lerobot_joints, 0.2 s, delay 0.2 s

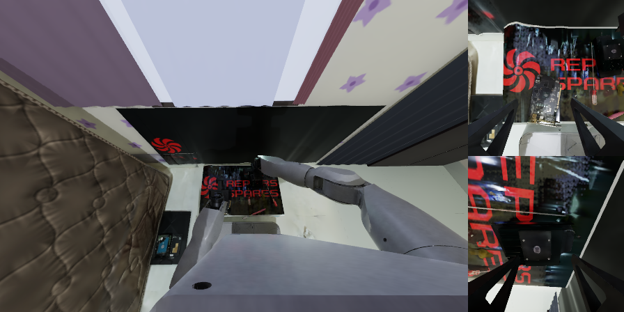R joints -45 -22 96 53 1 -27 42, 519 -105 62, 1 -1 -100, 99 14 1, 89. L joints -26 9 -15 -104 24 46 -26, 353 147 170, 46 0 -89, 1 -100 0, 89. Torso joints -499. Base. Camera 159 62 1028, 47 0 -88, 0 -100 0
{"right_j1.pos": -45.0, "right_j2.pos": -21.6, "right_j3.pos": 96.1, "right_j4.pos": 53.5, "right_j5.pos": 1.0, "right_j6.pos": -26.9, "right_j7.pos": 42.2, "right_grip.pos": 99, "left_j1.pos": -25.6, "left_j2.pos": 9.2, "left_j3.pos": -15.3, "left_j4.pos": -104.4, "left_j5.pos": 24.4, "left_j6.pos": 46.5, "left_j7.pos": -25.5, "left_grip.pos": 99, "t1.pos": -498.7, "forward.pos": 0.0, "left.pos": 0.0, "turn_left.pos": 0.0}

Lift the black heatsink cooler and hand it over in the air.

{"right_j1.pos": -44.8, "right_j2.pos": -21.6, "right_j3.pos": 96.2, "right_j4.pos": 53.5, "right_j5.pos": 1.0, "right_j6.pos": -26.8, "right_j7.pos": 42.3, "right_grip.pos": 99, "left_j1.pos": -25.6, "left_j2.pos": 9.2, "left_j3.pos": -15.3, "left_j4.pos": -104.4, "left_j5.pos": 24.4, "left_j6.pos": 46.5, "left_j7.pos": -25.6, "left_grip.pos": 99, "t1.pos": -498.7, "forward.pos": -0.2, "left.pos": 0.0, "turn_left.pos": 0.0}
